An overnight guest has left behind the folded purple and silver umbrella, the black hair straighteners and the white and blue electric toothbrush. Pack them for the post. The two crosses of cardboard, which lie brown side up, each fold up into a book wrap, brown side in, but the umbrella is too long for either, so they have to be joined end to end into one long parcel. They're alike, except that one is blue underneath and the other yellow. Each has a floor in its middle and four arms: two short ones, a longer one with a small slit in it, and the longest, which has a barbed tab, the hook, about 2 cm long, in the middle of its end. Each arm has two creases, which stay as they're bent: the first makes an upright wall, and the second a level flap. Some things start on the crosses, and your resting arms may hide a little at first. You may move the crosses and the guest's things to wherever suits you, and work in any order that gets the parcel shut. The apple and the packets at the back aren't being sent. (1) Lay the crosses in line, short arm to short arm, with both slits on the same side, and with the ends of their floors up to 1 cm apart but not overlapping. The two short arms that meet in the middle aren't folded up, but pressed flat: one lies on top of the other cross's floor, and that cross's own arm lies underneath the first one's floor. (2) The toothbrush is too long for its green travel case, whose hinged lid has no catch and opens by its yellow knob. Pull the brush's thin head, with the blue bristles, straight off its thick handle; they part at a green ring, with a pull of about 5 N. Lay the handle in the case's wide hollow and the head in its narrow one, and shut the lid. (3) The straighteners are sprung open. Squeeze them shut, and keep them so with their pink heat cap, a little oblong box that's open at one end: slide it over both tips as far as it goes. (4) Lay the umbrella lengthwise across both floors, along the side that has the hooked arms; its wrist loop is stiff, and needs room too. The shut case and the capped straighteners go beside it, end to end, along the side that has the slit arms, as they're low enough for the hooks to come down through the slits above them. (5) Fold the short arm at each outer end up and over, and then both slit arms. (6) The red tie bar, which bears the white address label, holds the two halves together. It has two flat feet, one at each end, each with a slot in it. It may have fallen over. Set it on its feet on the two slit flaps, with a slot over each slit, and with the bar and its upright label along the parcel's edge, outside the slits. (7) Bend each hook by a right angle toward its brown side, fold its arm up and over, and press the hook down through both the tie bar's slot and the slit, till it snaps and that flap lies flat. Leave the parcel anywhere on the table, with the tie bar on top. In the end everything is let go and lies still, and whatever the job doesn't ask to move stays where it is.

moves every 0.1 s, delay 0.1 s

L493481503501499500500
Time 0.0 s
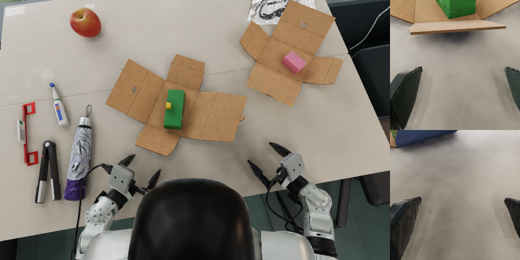C572 R549663286439533572578509561082e565635209 L470663280548539578586494450082e447634200

L486462506502498499500
L476451518503497499500
L471453528504496498500
L469456537503493498486
L469459540502489498486
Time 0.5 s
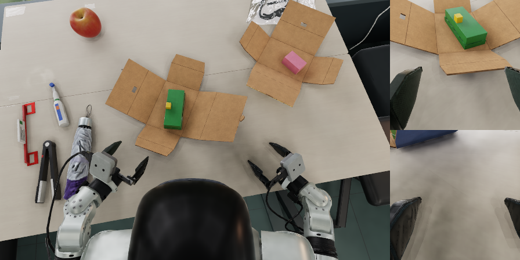C572 R549663286439533572578509561082e565635209 L463646288547534581587494452079e441633207

L484475539496484501493e475500552
L498489536491480503500e484503562
L516507525486483504500
L527520516484488505500
L528527511484490505500
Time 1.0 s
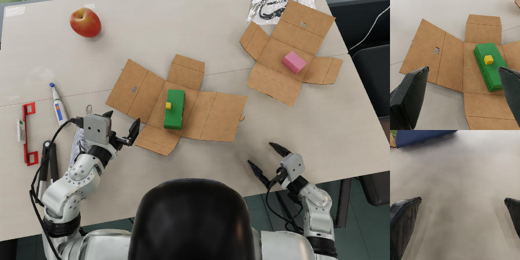C572 R549663286439533572578509561082e565635209 L462636305527538589596494474069e434637232

L530528510486492505500
L530527510487492505500
L529525510489493504500
L520519508491495503500
L516515507493495503500e512500516
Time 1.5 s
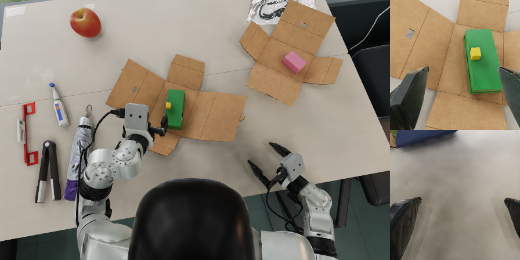C572 R549663286439533572578509561082e565635209 L477646309515555582599495485069e444641249

L514511507495495503500
L515510507496496502500
L511508507497497502500
L506505508498497503500
L504503507499497503500
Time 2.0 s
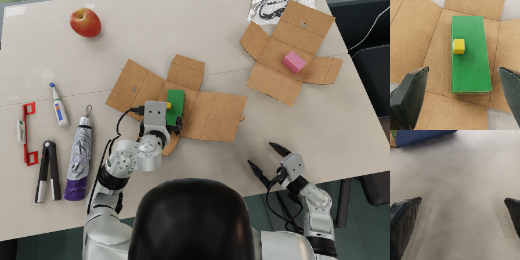C572 R549663286439533572578509561082e565635209 L484652311511563577599496489069e449642254

L503502507500497502500
L503501507500497502500
L503500507500497502500
L504500507500497502500
L502498506501498502500
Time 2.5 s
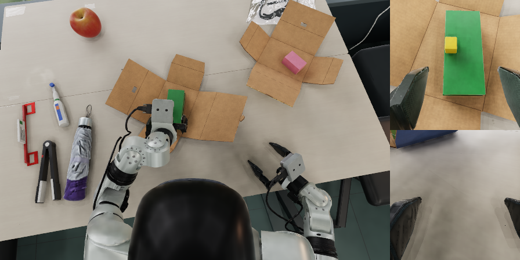C572 R549663286439533572578509561082e565635209 L487655312508566575600497492069e453642256

L499497505502498502500
L498495505
L498495505e497496504
L498495505e496496504
L498495504
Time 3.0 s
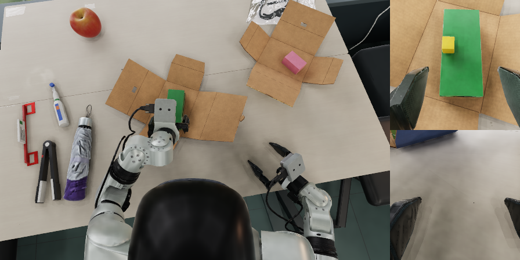C572 R549663286439533572578509561082e565635209 L487655312506566575600499493069e454642257

L499497503
L499498502
L499498502
L499499501
hold
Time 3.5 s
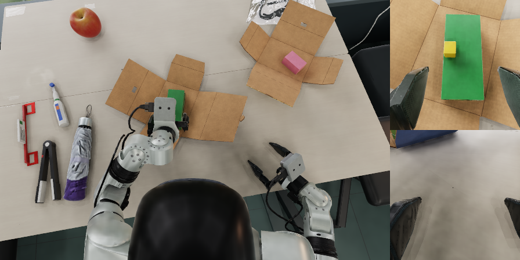C572 R549663286439533572578509561082e565635209 L487654313505565576600499494069e453641257

hold
hold
hold
L501509502501501500500
L501516504501502501500
L500518504
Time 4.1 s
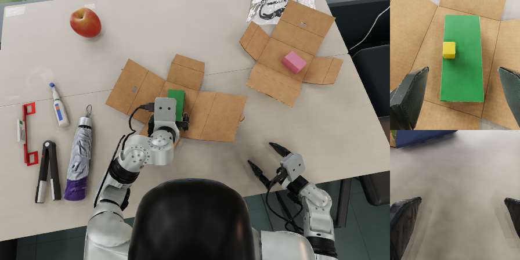C572 R549663286439533572578509561082e565635209 L487656313506565576600499493069e453641257

L500515504
L500514502
L500512502
L500510501
L499507501
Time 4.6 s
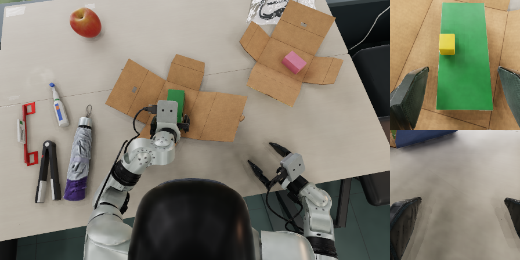C572 R549663286439533572578509561082e565635209 L488662315506564576600500492069e453643255

L500507500
L500508501
L500509501
L500507500
L500504500
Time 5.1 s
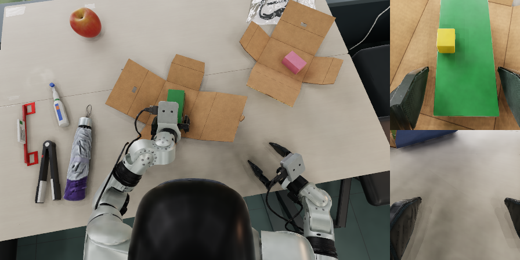C572 R549663286439533572578509561082e565635209 L488665316506564576600500492069e452643254

L500502499
L500502499500500500472
L500501499500500500472
L500501499500500500485
L500501499500500500490
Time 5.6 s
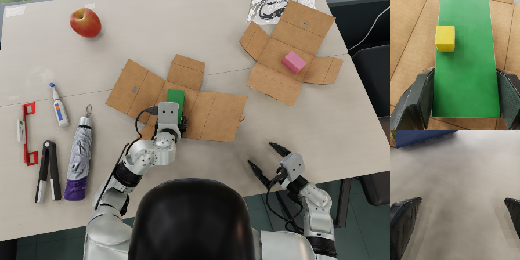C572 R549663286439533572578509561082e565635209 L488665316506564576600500492052e452643254

L500500499500500500490
L500500499500500500490
hold
hold
hold
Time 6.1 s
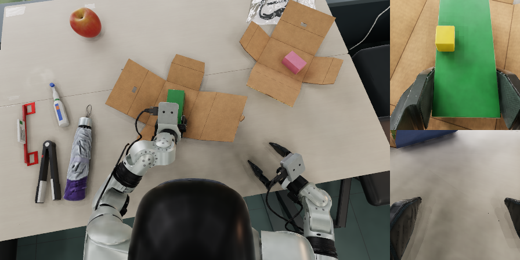C572 R549663286439533572578509561082e566635209 L488665315506564577600500492052e452643254

hold
R492480503500496499500 L499484500500502500490
R484461506500493497500 L499467501500503500490
R473446510500488496500 L497456505500511499490
R466445511499486496500 L495455507500517498490
R466454510499486496500 L493467505500519499490
R470464507498487497500 L498476503499518497490
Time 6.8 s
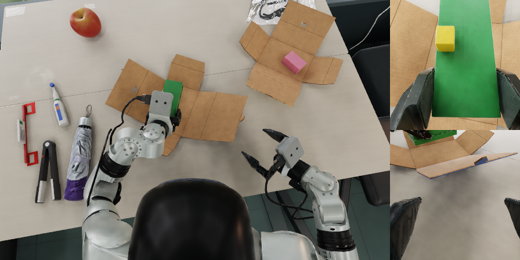C572 R539645291431537562568504573082e573630216 L485652317514564575598503479052e448637260

R474470506497488497500 L498482504499516497490
R484482503497492498500 L498486504500509497490
R481486504496490496488 L498486504500511498490
R475486507497487494488 L498485504501514498490
R478487507497489495494 L495485506501512500490
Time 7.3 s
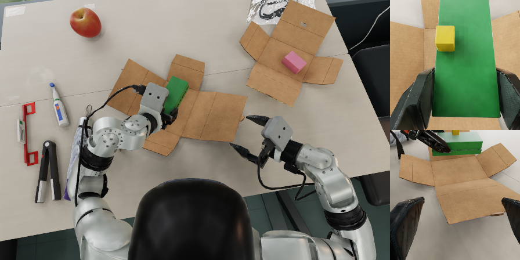C572 R528632294423542548553500585073e579625231 L485647316533566568590500456052e442630262

R481498506494488494500 L498487504501514499490e484477500
R480500508494485492500 L500487503501517498490e482473499
R483502511495482490500 L502491502502520499490
R491509512494483489500 L508492499501523498490
R500513514495483488500 L507493499502522499490
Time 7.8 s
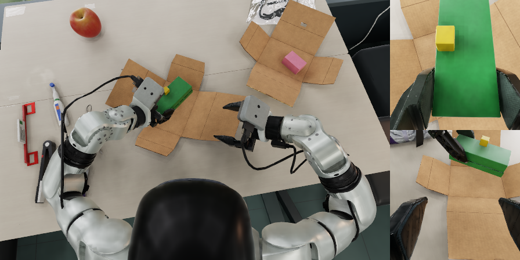C572 R517629297418552525529500596070e578617251 L485644315551567554574499432052e436620262

R503513515497483488500 L508493499503522499490
R507515516497482488500 L511493496503522498490
R509515516497482488500 L511492496503522499490
R509509513499489491500 L512492494503522499490
R507504508500496495500 L513493493503522499490
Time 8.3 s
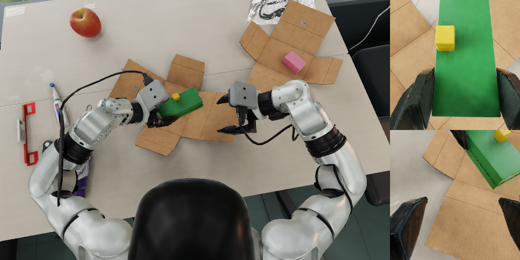C572 R518635303425566498501504600070e572612262 L490644311567567532545498411052e434615262

R504498504 L513493492503520499490
R501494504 L513492494503518499490
R500493505503500501500 L512492495503515499490
R500493505503501501500 L509493498503511499490
R500494504e502491500 L507492499503509498490
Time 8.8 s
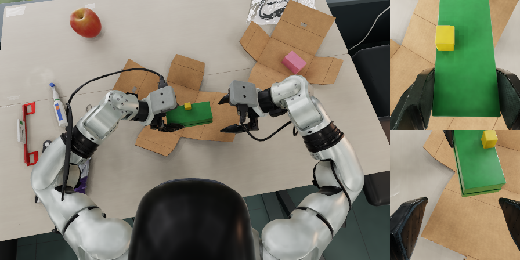C572 R519636303427568496499505600070e571612263 L496644305574567512518498402052e436613265

R500496503e502491500 L507491500503508498490
R499498499 L507491501503507498490
R499501499 L507492501503507499490
L506492501503506499490
L504491503503504498490
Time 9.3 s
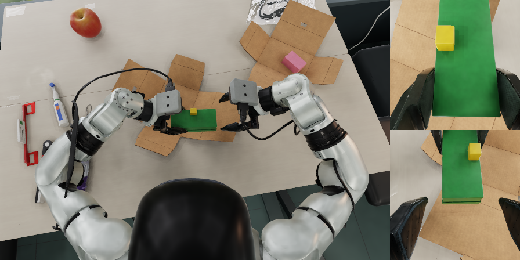C572 R519635304427568497499503600070e572610263 L499644302575566502505498400052e437614266

L502491505503501498490
L501491506503500498490
L501491506503500498490
L501491506503499498490
L501491506503499498490
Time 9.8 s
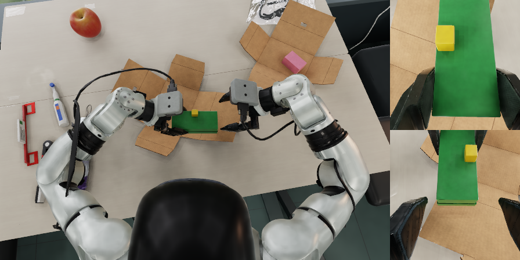C572 R519635304427568497500504600070e572610263 L499644302575566500502498400052e438614267

L501492505
L501494504
L500497502
hold
hold
